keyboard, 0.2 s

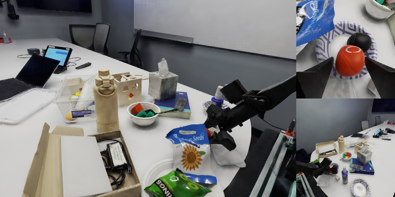R 228 393 518, -63 76 17, 8 -15 99, 63. Camera 445, 2 43 90, 100 -4 0

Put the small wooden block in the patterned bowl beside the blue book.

-
